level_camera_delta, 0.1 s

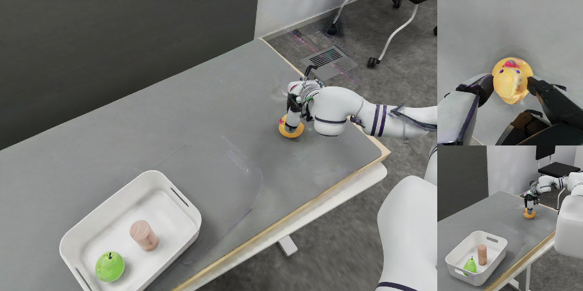R 204 706 538, -2 99 -13, 17 14 98, 38, tips 27 40 154, 28 103 159, 2 70 89, -16 71 84, -36 71 81. Camera 753, -1 84 54, 100 1 0

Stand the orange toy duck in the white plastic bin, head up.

R498492498500500500462t500500500
